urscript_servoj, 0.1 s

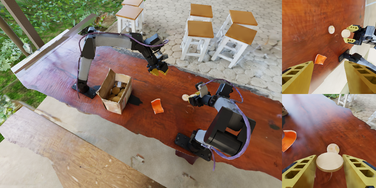R joints -2 69 32 -21 -44 -50, 260 -294 98, 39 68 -61, 87 -49 1, 50. L joints -55 118 109 -45 21 -53, 251 -68 191, 2 -66 -75, -16 -75 65, 60. Camera -294 -230 781, 49 27 -83, 49 -87 0
servoj([-0.0357, 1.2046, 0.5512, -0.3733, -0.7735, -0.8724]) # right
rq_move(118) # right
servoj([-0.9620, 2.0512, 1.9019, -0.7897, 0.3695, -0.9318]) # left
rq_move(90) # left

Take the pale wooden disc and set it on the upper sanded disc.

servoj([-0.0786, 1.2074, 0.5112, -0.3363, -0.8091, -0.8869]) # right
rq_move(129) # right
servoj([-0.9582, 2.0325, 1.8940, -0.7907, 0.3802, -0.9247]) # left
rq_move(91) # left
